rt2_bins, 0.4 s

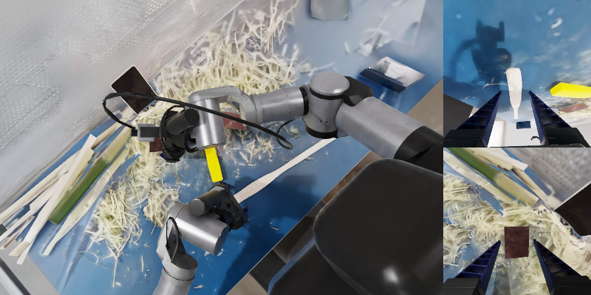R 492 99 20, 37 43 -82, 76 -65 0, 73. L 225 51 12, -6 -37 -93, 98 -17 0, 61. Camera 231 95 979, 13 -11 -98, -69 -72 -1

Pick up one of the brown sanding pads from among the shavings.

0 127 129 128 129 129 130 175 128 128 128 128 128 128 205
